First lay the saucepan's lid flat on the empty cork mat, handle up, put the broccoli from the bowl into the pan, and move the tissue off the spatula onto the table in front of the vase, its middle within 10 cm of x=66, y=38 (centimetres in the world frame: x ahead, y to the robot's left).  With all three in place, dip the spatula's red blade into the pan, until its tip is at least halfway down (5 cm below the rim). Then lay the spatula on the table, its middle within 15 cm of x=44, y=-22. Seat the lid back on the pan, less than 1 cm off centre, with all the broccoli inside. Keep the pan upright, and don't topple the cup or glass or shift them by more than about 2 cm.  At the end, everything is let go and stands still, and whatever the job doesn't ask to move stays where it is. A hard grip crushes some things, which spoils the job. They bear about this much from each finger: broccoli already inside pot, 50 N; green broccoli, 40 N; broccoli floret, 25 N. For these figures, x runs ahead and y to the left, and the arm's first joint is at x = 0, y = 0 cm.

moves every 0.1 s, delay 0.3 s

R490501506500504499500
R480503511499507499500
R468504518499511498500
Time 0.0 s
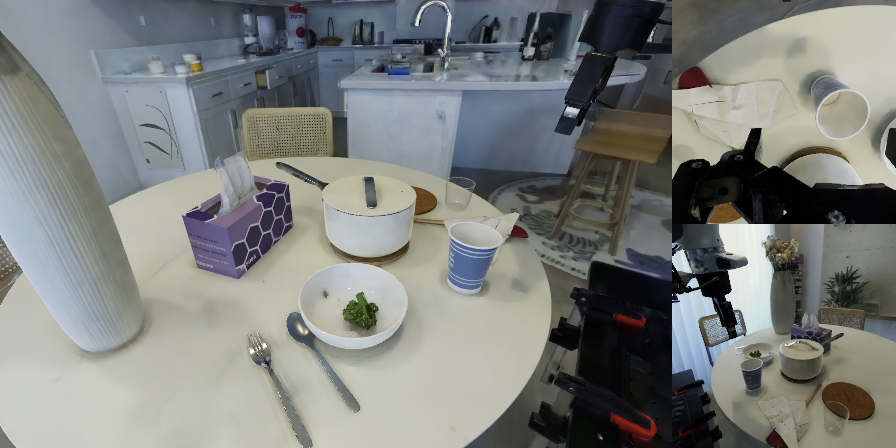C529 R587536381485599503436493423086e668446285

R458505523498513498500
R453505526498514497500
R451506528497515497500
R451506529497515497500
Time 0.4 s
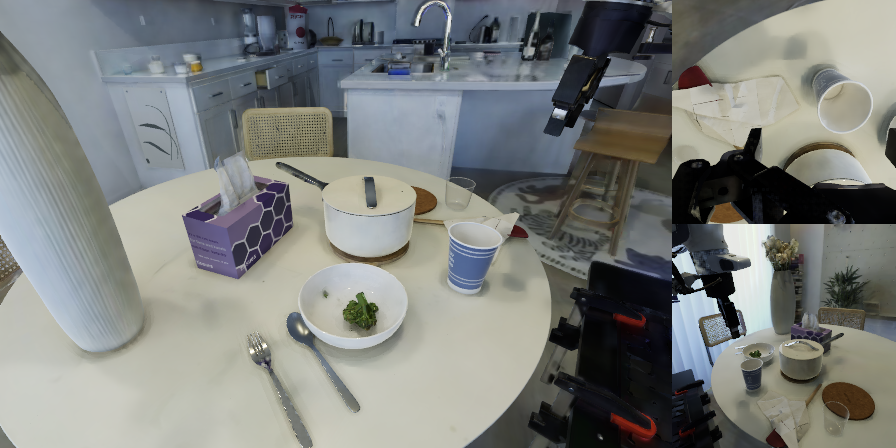C529 R583536383486599504431493428086e665444288

R450506529497515498500
R450506529497515498500
R450506529497515498500
R450506529497516498500
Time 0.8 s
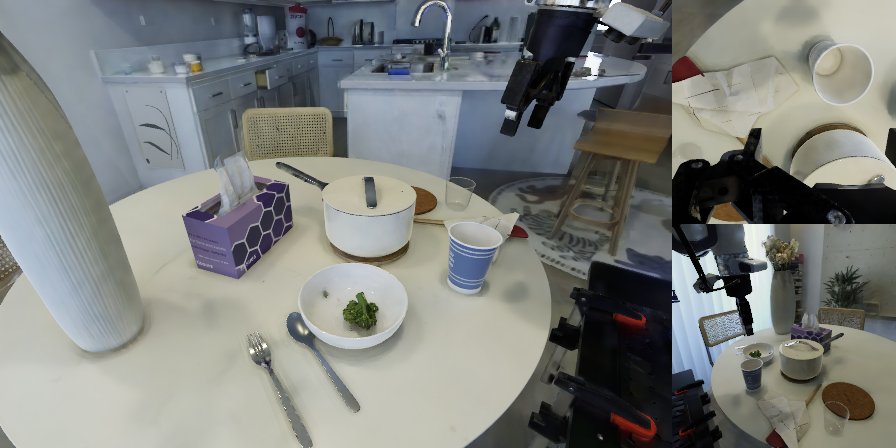C529 R573538388488599504423494437086e655437297

R450506529497516498500
R450506528498516498500
R449506528498515498500
R449506528498515498500
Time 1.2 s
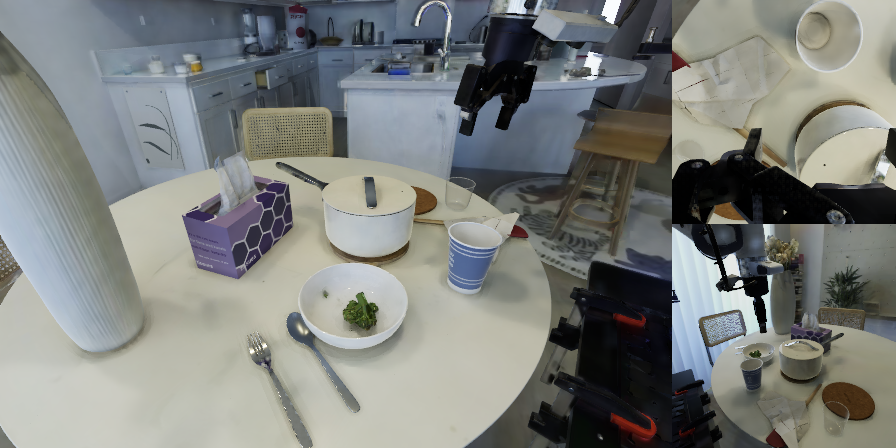C529 R559540395492600504414495450086e641434309

R449506527497516498500
R450506527497516498500
R451506526496516498500
R452506525496516497500
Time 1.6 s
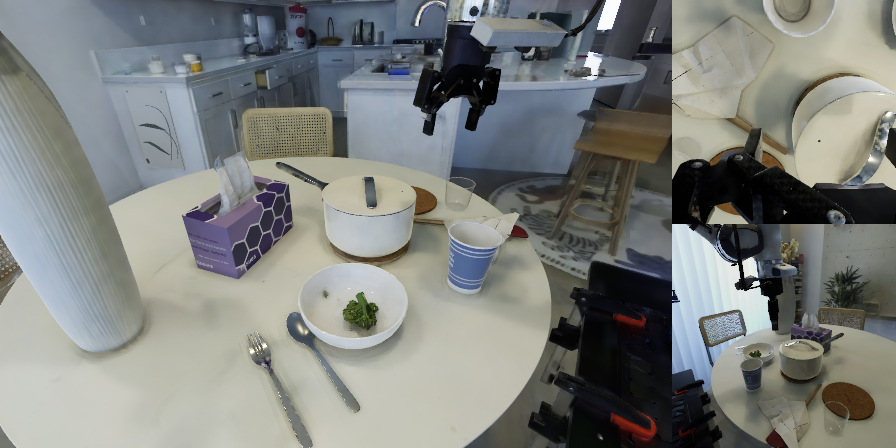C529 R547542402494600504407496463086e629434318

R453505524496515497500
R464503517496511497500
R467503515496511498500
R470502514496510498500
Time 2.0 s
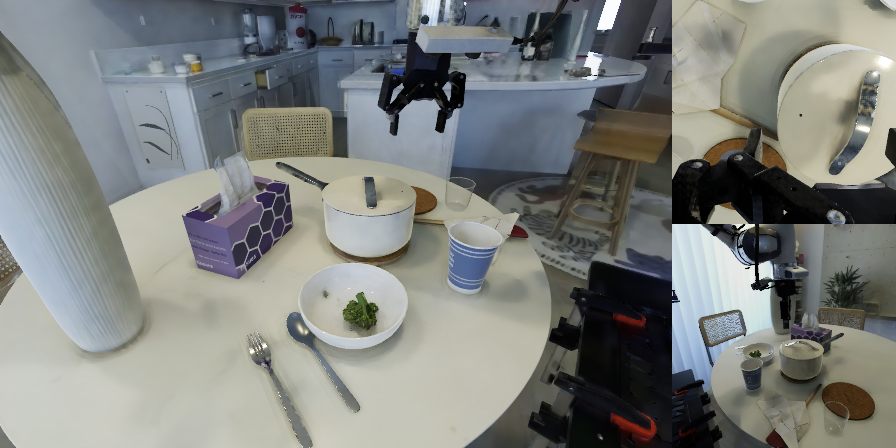C529 R534544409496600504403497477086e618436327

R472500513496510498500
R477499510497508498500
R479500508497507498500
R481500506497506498500
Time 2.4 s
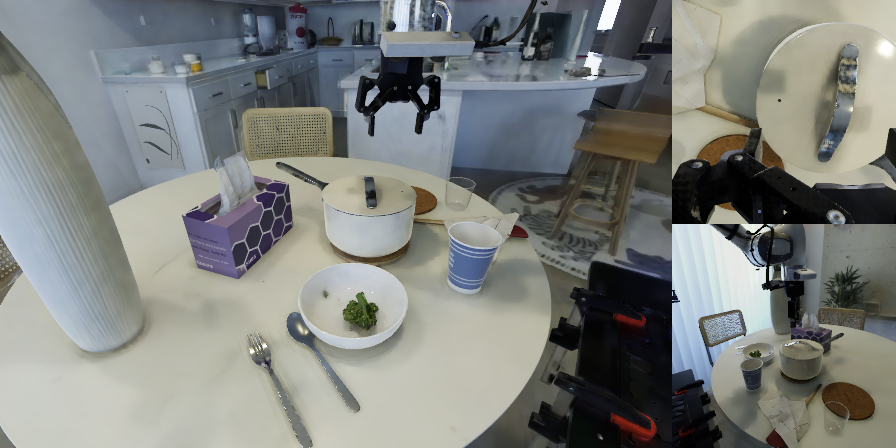C529 R527545413497600503401498485086e610439333

R483499505497506499500
R484499505497506499500
R485499504497505499500
R486499503497505499500
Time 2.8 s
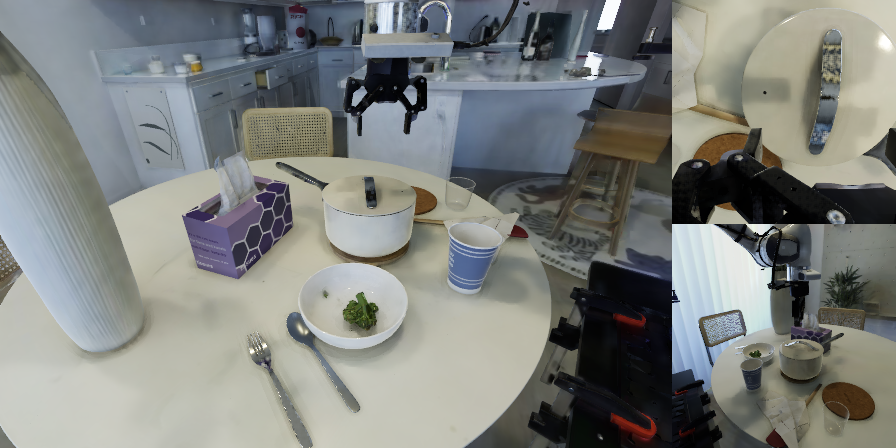C529 R521546416499600502400499492086e605442336

R486499503497505499500
R488498502498504499500
R490498501498503499500
R493498500498503499500
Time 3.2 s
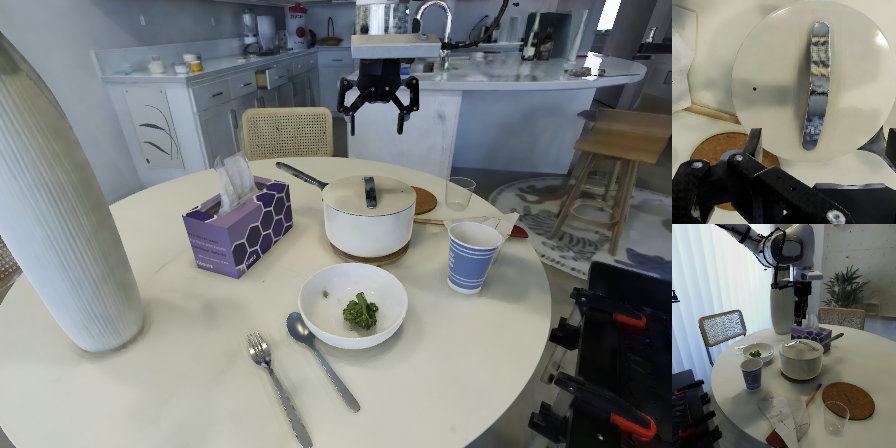C529 R518546418499600502400499496086e602444338

R495497499498502499500
R496497498498502499500
R496497498498502499500
R496498498
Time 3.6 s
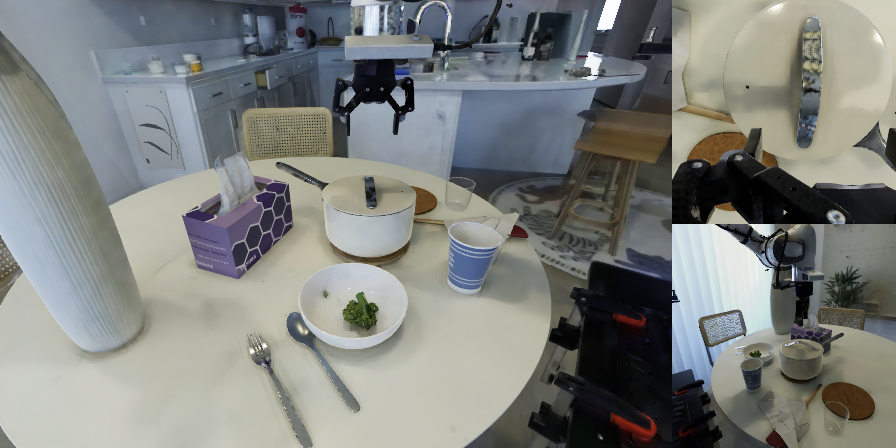C529 R516547419499600502400499497086e601445339

R497499499
hold
hold
hold
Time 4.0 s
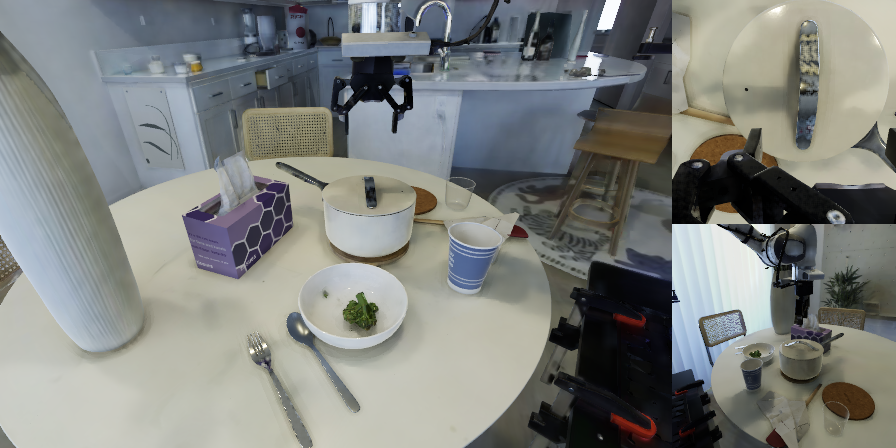C529 R515546418500600501400500499086e600445340

hold
hold
hold
R502509500500500500490
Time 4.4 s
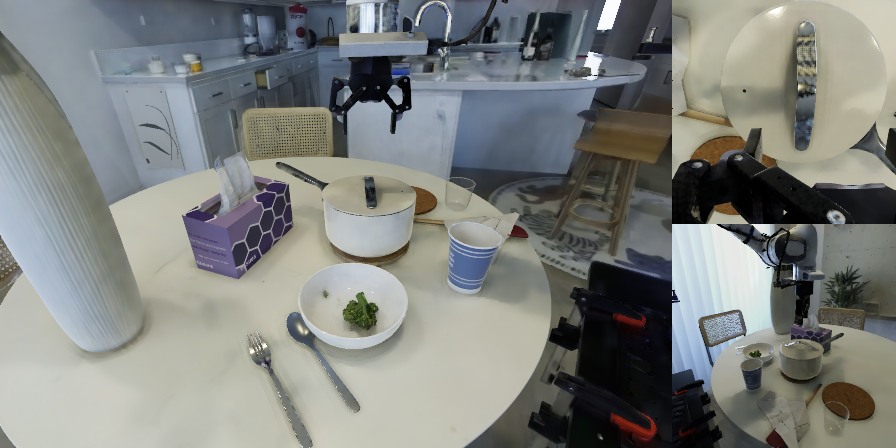C529 R515546418500600500400500499086e600446340

R502518499500500500490
R503529498500501500479
R502537497500501500487
R501541498501501501481
R501540499502501502491
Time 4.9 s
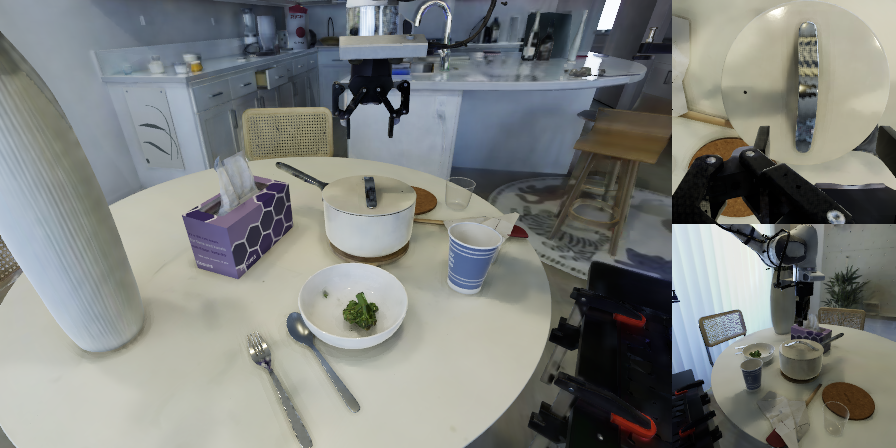C529 R515548418501600499400501499075e599446340

R500530499502500502493
R500525499
R500520499502500502500
R499518499502500502500
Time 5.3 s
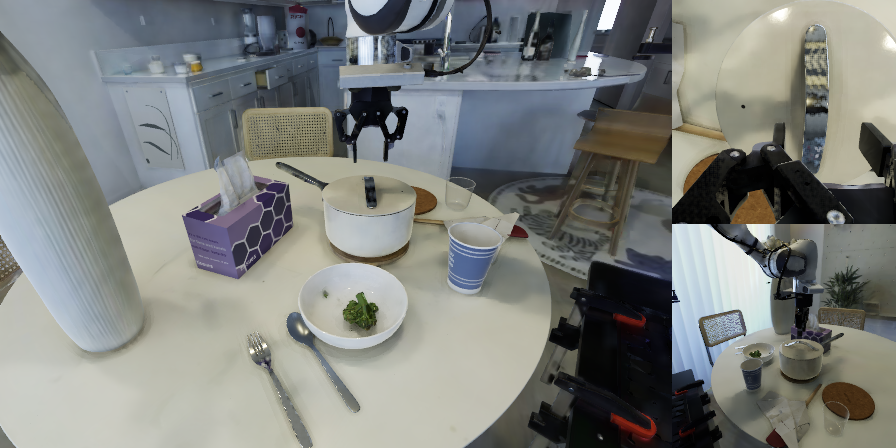C529 R516558417502600498400502500055e597448342

R499517499502500502500
R499513500502500502500
R499511500502500503500
R500511500502500503500
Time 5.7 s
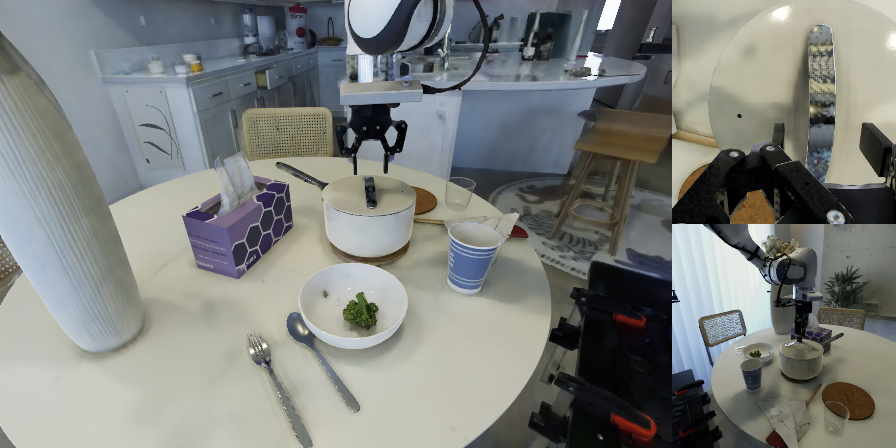C529 R516565417502600498400502501056e595450344

R500511500502500502500
R501510500502499502500
R500510500502499502500
R500510500503499502500
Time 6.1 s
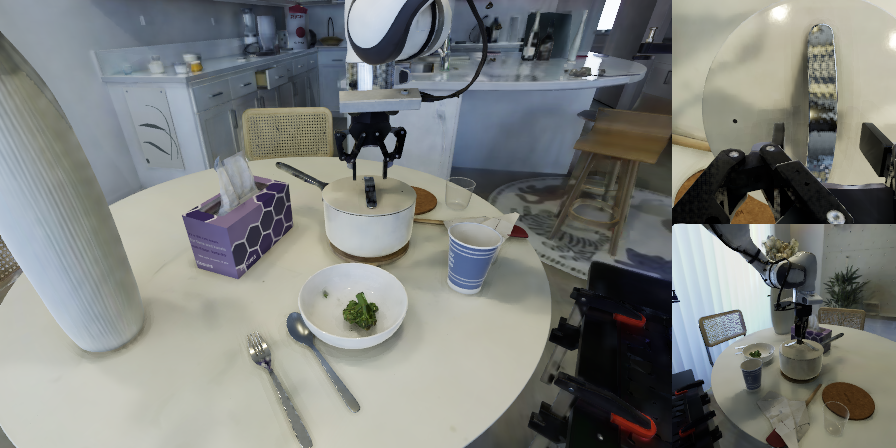C529 R516567417502600498400502501056e594451344

R500508500503499502490
R500506500502499502490
R500504500502499502493
R500503500502499502500
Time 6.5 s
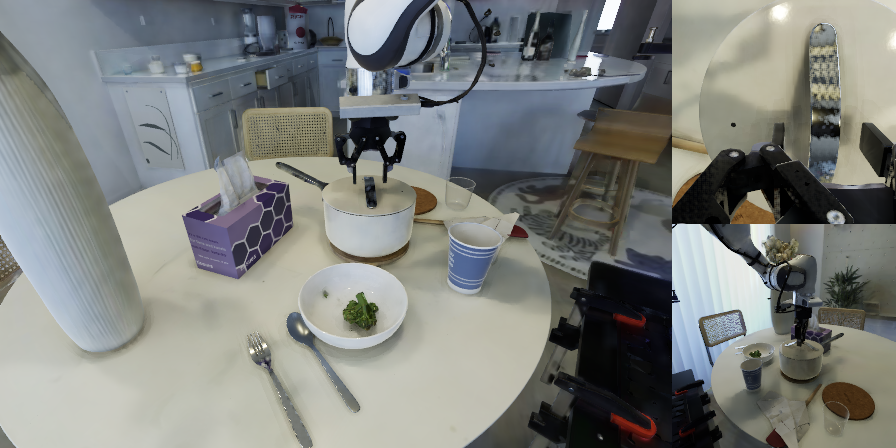C529 R516570417502600498400502501055e593452345

R500502500502499502500
R500502500502499502500
R501502499
R502501499
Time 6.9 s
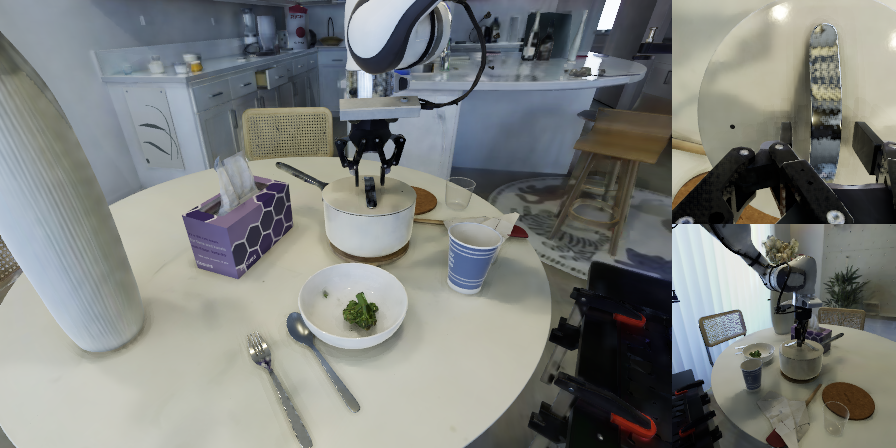C529 R516570417502600498400502501046e593452345

R502499498
R502497499
R502496499501499500490
R502496499501499500490
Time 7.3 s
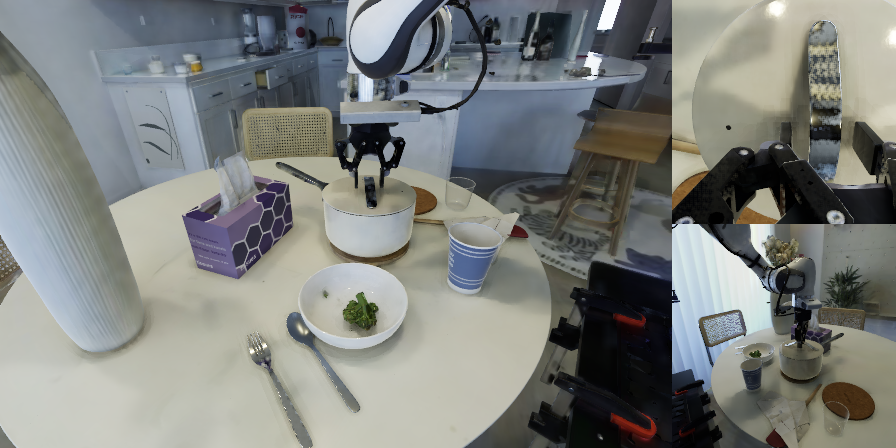C529 R516572417501600499400501501047e593452345

R502497499500499500493
R502499500
hold
hold
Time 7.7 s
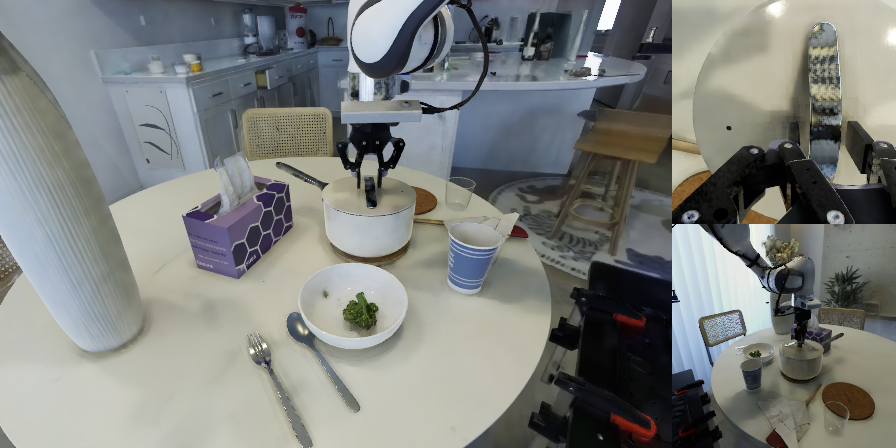C529 R516571417500600500400500501036e594451345

hold
hold
hold
hold
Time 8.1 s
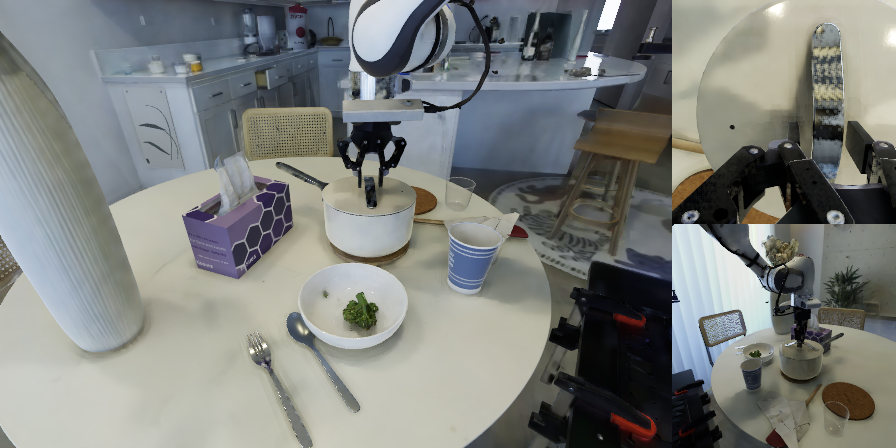C529 R516571417500600500400500500037e594451344

R499501500500501500464
R499501500500501500464
R499501500500501500467
R499501500500501500477
R500501500500501500479
R500501500500501500479
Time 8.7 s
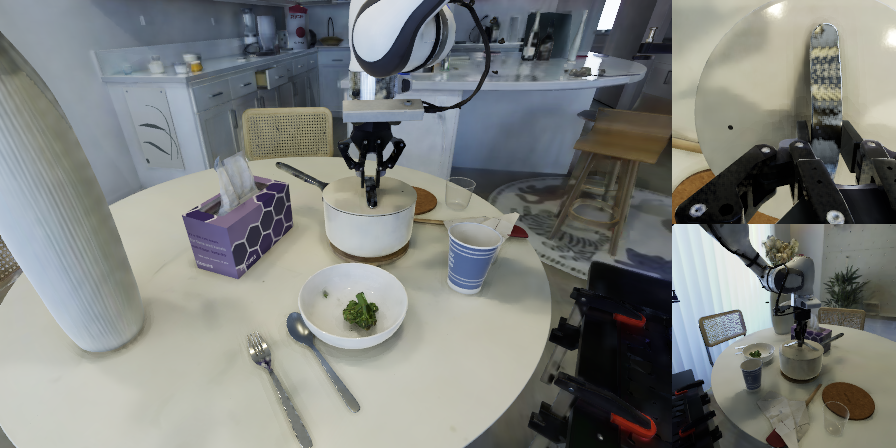C529 R516571417500600500400500500023e594451344

R500501500500501500479
hold
hold
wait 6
R500488501
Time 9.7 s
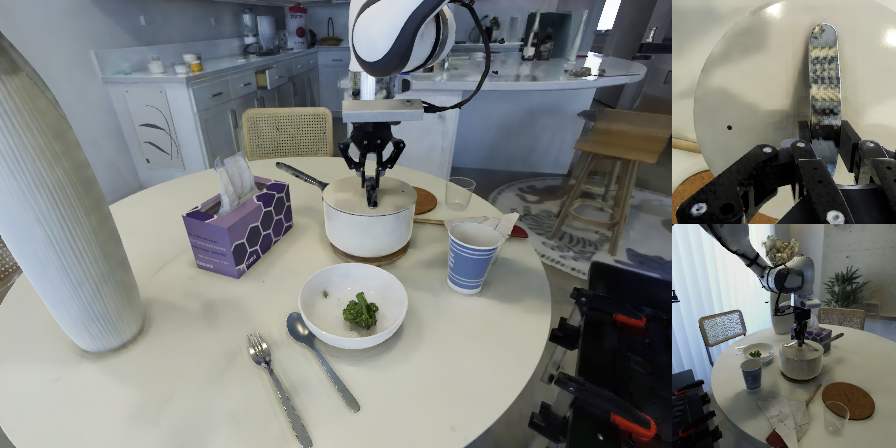C529 R516571417500600500400500500022e594451344

R500475502
R506467512
R511460523
R517463534
R521469541
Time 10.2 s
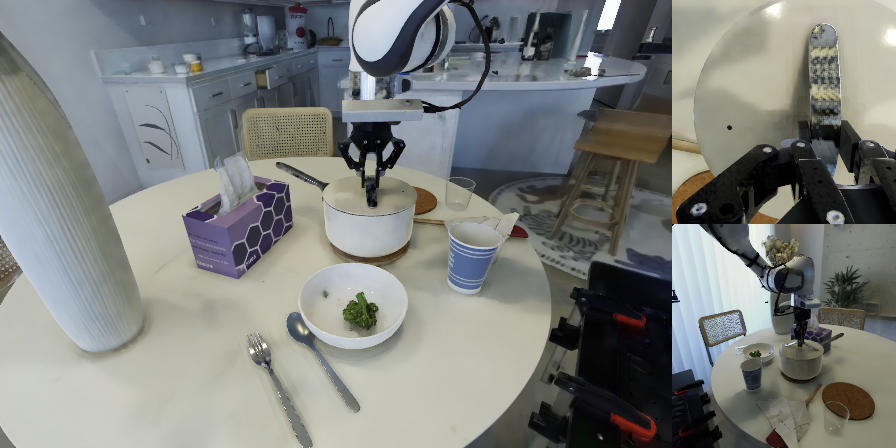C529 R516570417500600500400500501022e594451344

R522477545499497500490
R521483545499496500490
R518487546499496500490
R515490546498496500490
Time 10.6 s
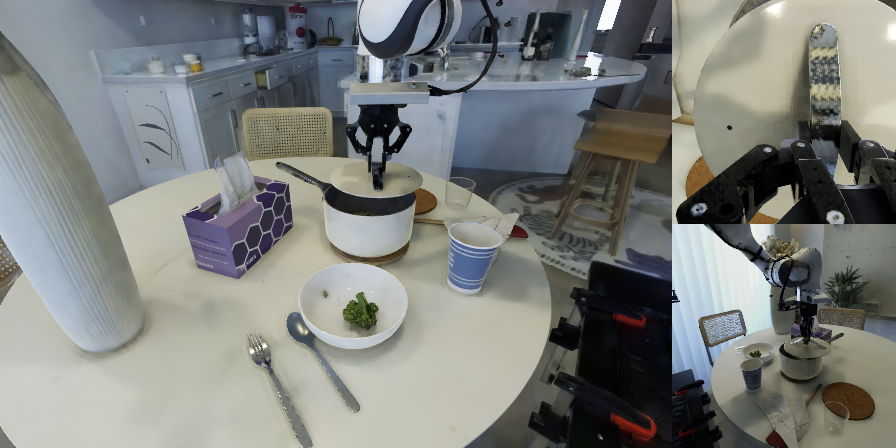C529 R521564426500600501400500504022e596450346

R513490547498496500490
R513490547498496501490
R513489548498496501490
R513489548498496501490
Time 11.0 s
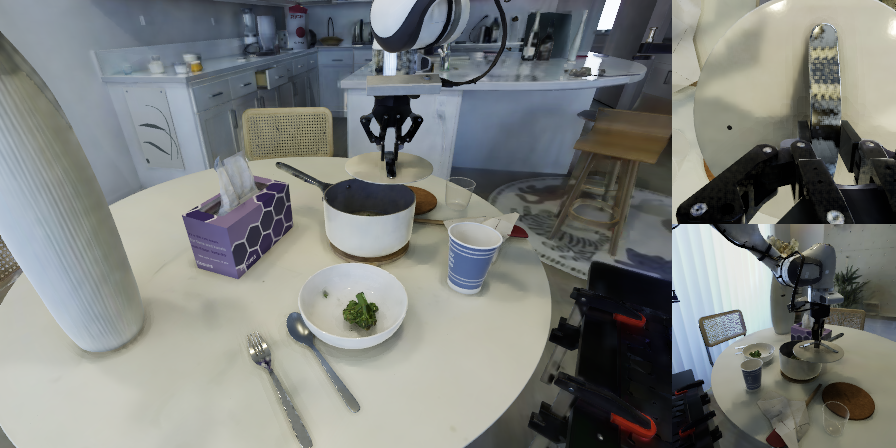C529 R529563439501600501400501504022e597452350

R513488549498496501490
R513488549499496501490
R513490549499496501490
R513492549499496501490
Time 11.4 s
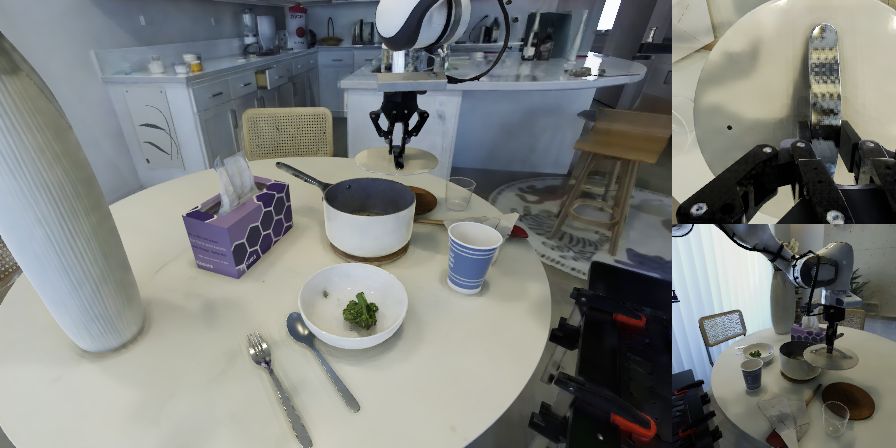C529 R536563452501600501400501504022e597457356

R511503544498496501490
R509513540498496501490
R503525529498496501490
R498533520499496501490
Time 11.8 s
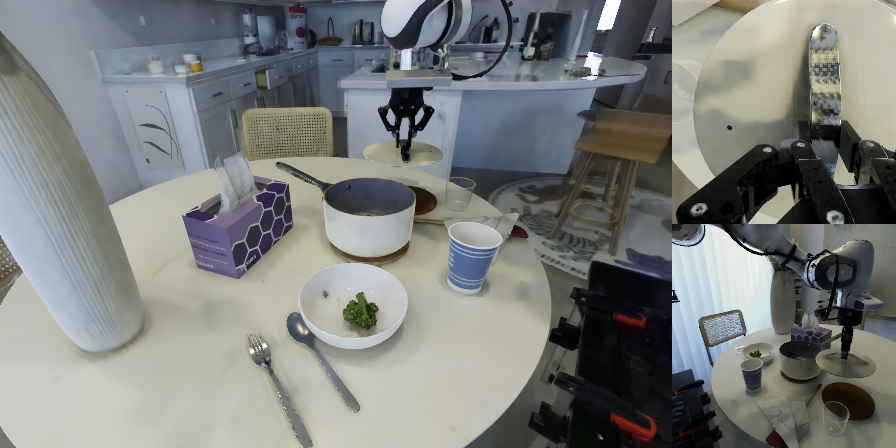C529 R542564464501600501400501504022e597463363

R494536513499496501490
R491536511501496502490
R490521511501496502490
R490517511502496502490
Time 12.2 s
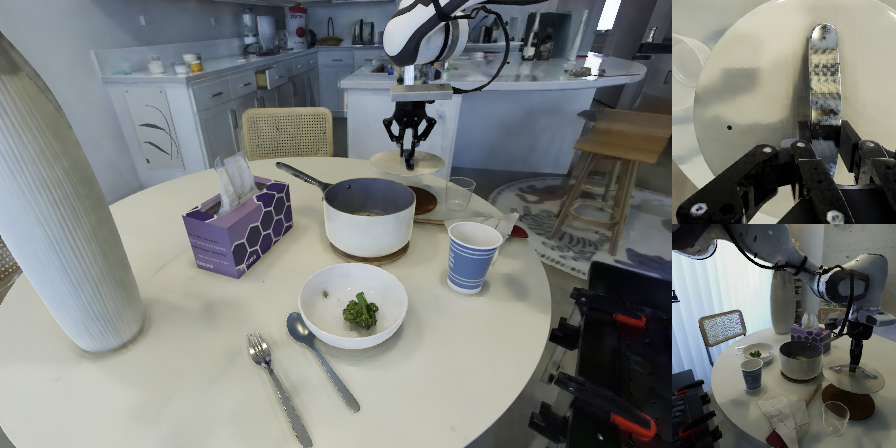C529 R546574471502600499400502504022e596470369

R490513510502496503490
R490512510502496503490
R490507509501496503490
R491506508501496503490
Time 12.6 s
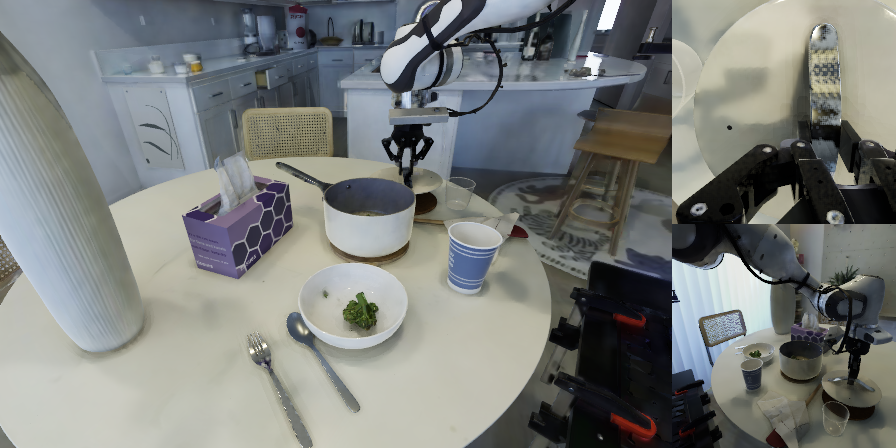C529 R546586471503600498400503504022e594476372

R490504509501496503490
R490502509501496503490
R490501509501496503490
R490500510501496503490
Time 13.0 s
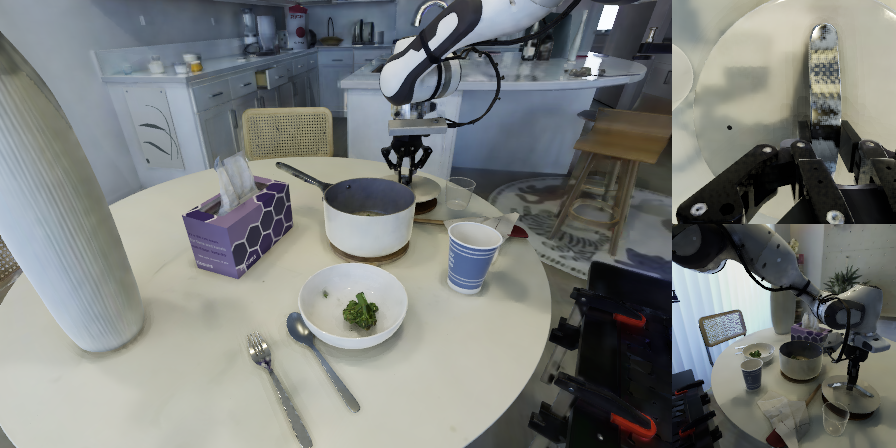C529 R546592471503600499400503504022e593479373

R490500510501496503490
R490499510501496503490
R491499510501496503490
R491496510501497503490
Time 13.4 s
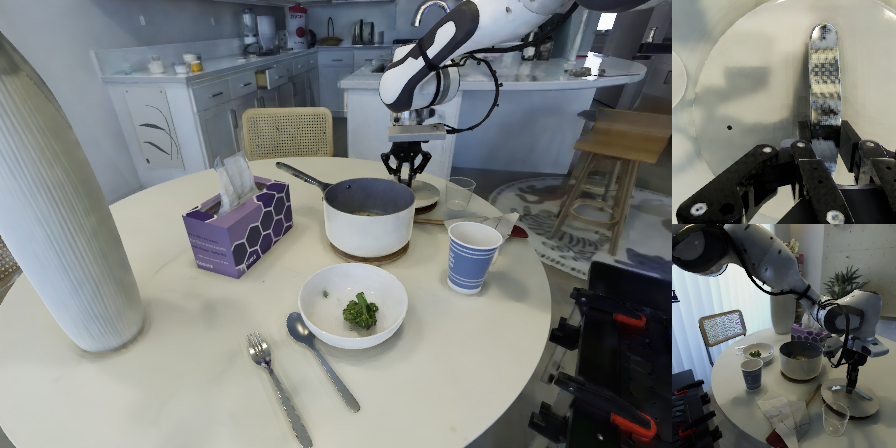C529 R546596471503600498400503503022e593481374

R491493510501497503490
R491491509501497503490
R491491509501497503490
R491491509501497503490
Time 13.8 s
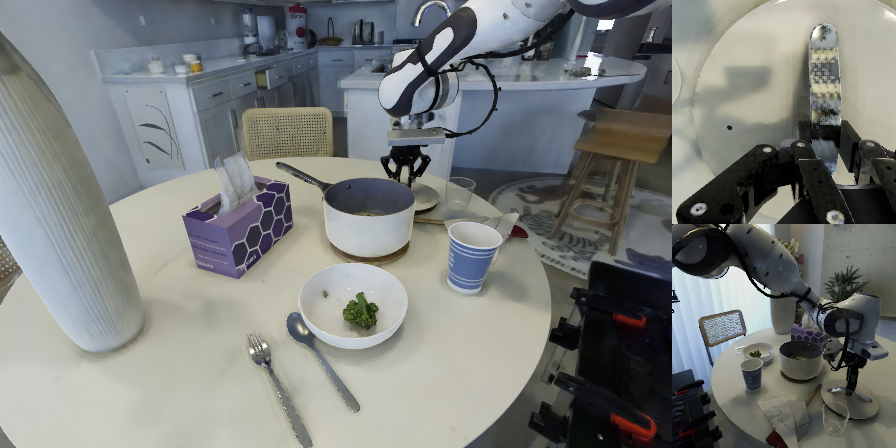C529 R546598471503600498400503503022e592482374

R491491509501497503490
R493492508501497503490
R496495505501498502490
R498498502
hold
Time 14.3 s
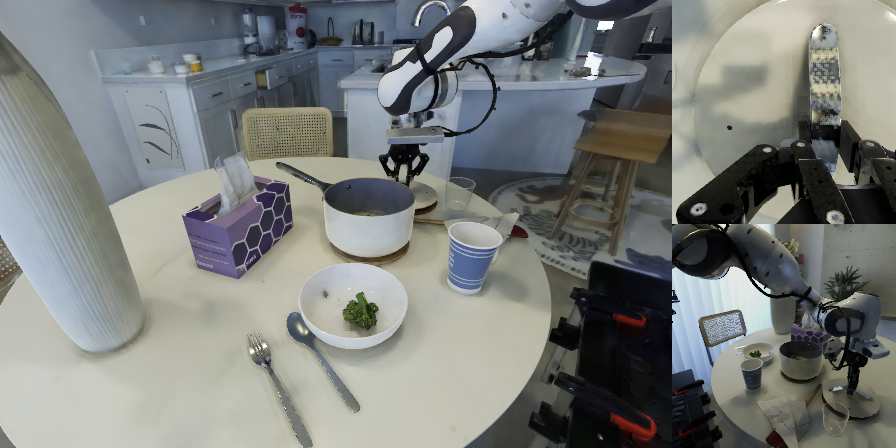C529 R544597472501600499400501502022e592482375

hold
hold
hold
hold
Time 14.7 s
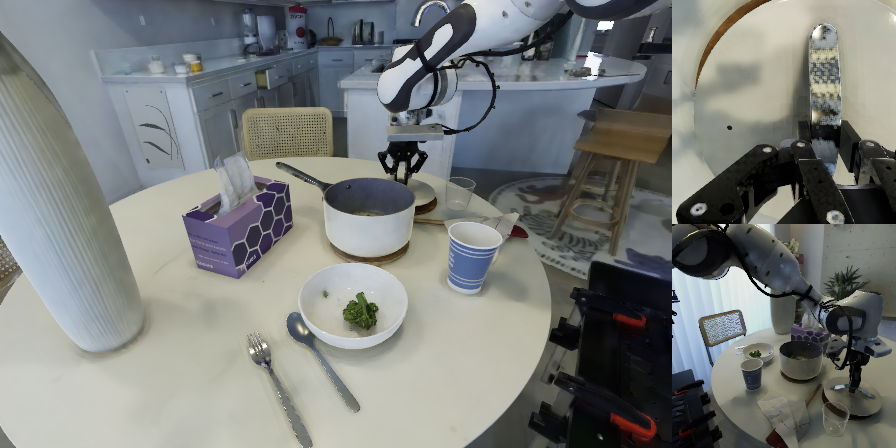C529 R543596473500600500400500501022e592482375

hold
R500503501
R499506502
R499509502
R499511502
R499510502
R499508502
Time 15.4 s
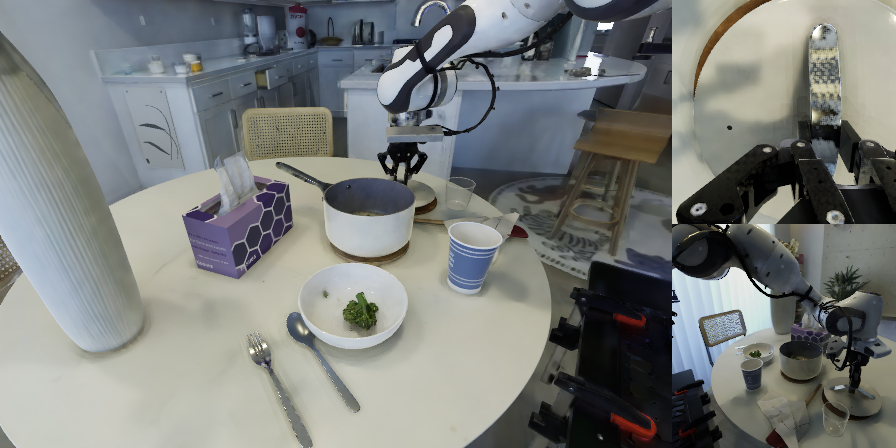C529 R543597473500600500400500501022e592483375

R499506502
R500506501
R500506501500500500534
R500506500499500500534
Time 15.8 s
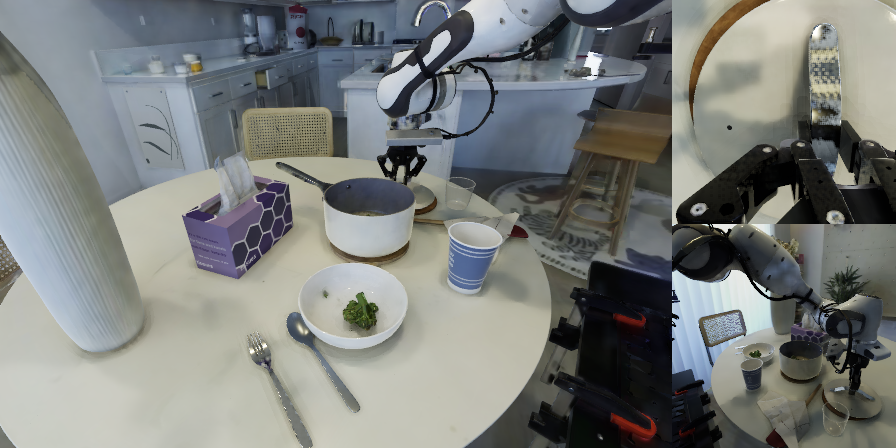C529 R543598474500600500400500501022e592484375

R500506500499500500533
R501507499499500499524
R501507498499500499516
R501506498499500499506
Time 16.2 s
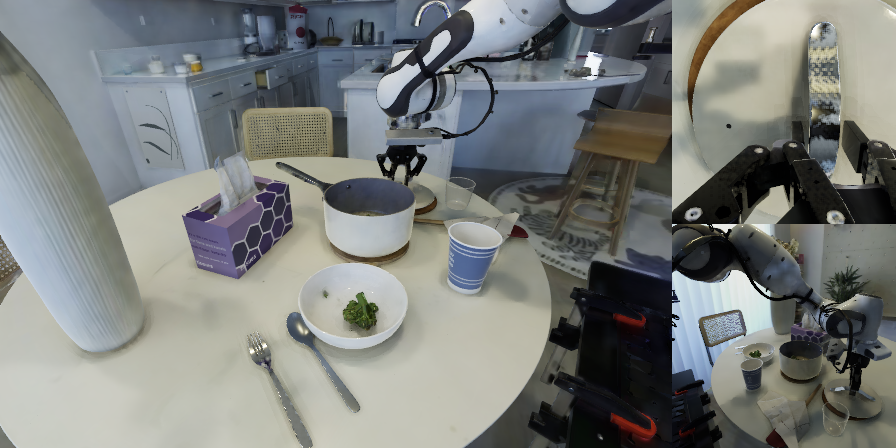C529 R543598474499600500400499501036e592485376

R501503498
hold
R500498499
R500497499
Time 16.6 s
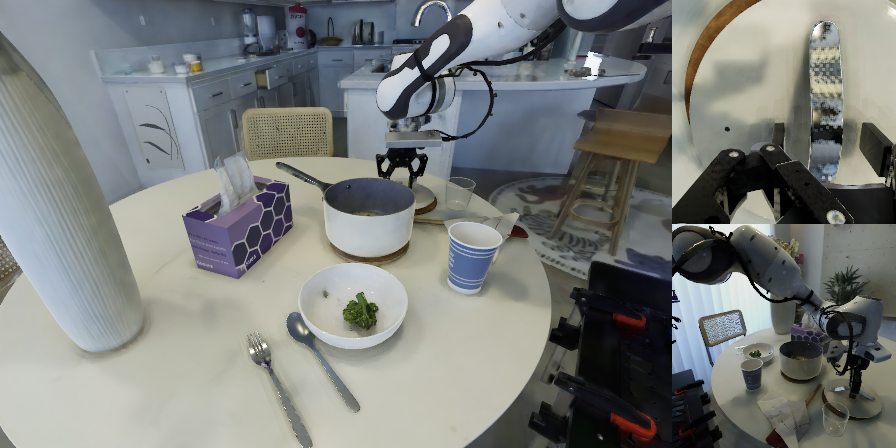C529 R543600474500600500400500501056e592486376

R501498499
R501499498
R501499498
R501486497
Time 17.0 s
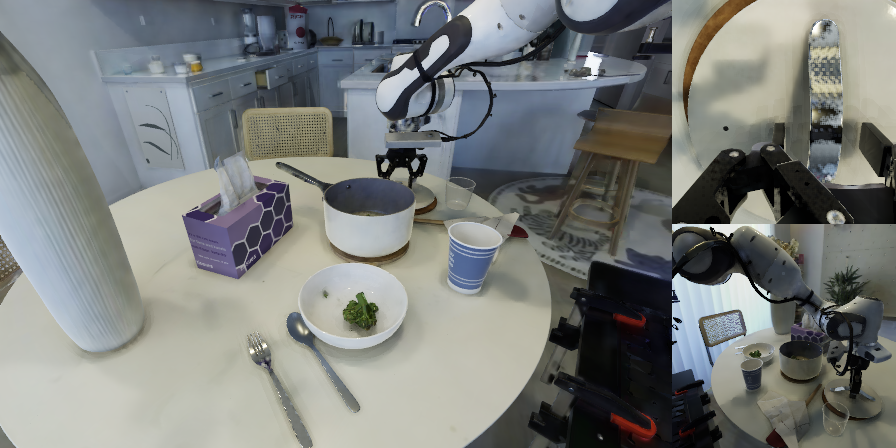C529 R543600475500600500400500501055e592486376

R501473498
R502453498
R503436496
R504428492500500499506
R505428488500500499506
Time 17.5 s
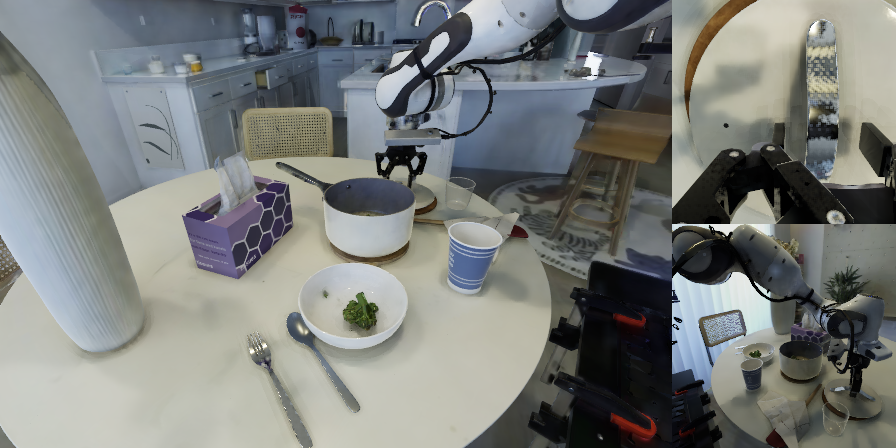C529 R542597475500600500400500501055e592485376

R504440478500500498507
R502454469
R500471458500500497500
R499482451501501497500
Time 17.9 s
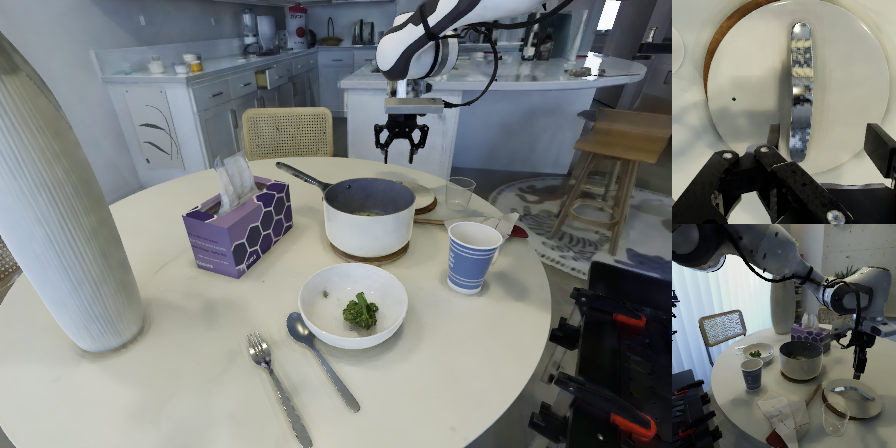C529 R540577475498600499400498500062e594476372

R499490446501502496500
R500494446502502497500
R499497447503502497505
R500498448503502498505
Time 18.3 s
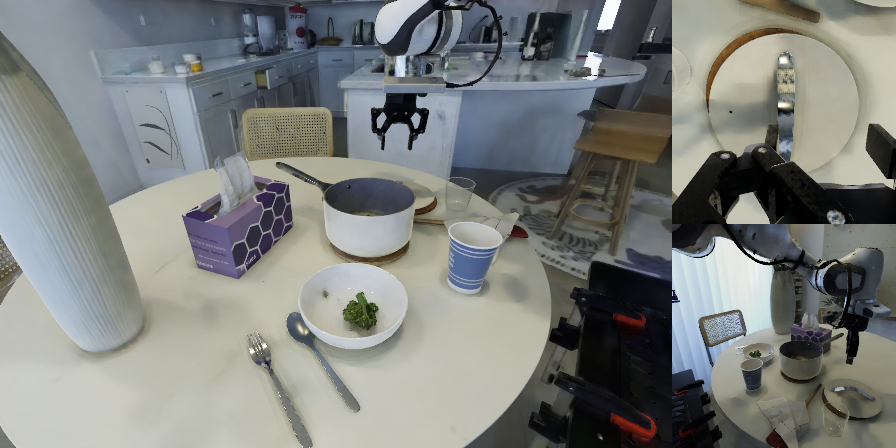C529 R537568465497600497400497499064e595468366

R500498449504502498505
R500498449504502498500
R500497449504502499500
R499497449504502499500
